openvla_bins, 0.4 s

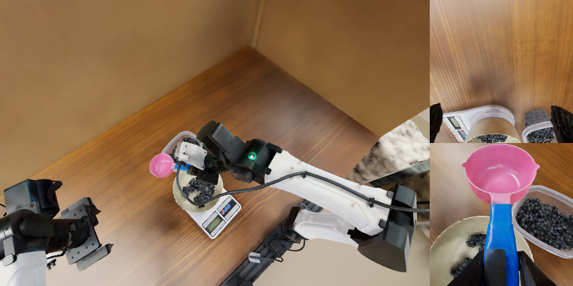R -68 76 592, -65 22 72, 15 -90 41, 24. L -290 221 507, 2 35 94, -52 -79 31, 95. Camera 766, 0 -43 -90

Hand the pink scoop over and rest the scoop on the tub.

145 86 141 129 134 115 0 128 128 128 128 128 128 255
